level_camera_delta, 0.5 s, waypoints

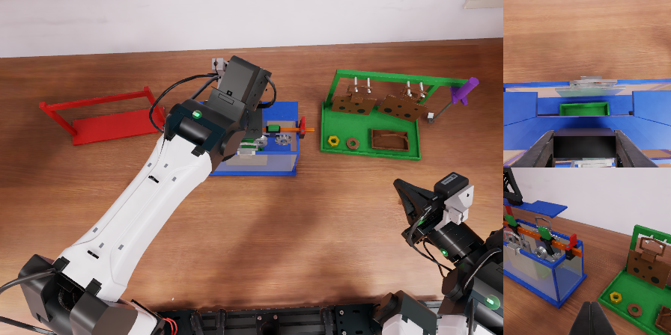R 259 545 172, -52 21 83, 85 0 53, 0. L -29 562 327, 6 79 60, 100 -5 -3, 36. Camera 797, 0 94 35, 100 0 0

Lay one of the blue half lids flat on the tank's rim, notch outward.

R500500500499500500500 L511504533502498499464
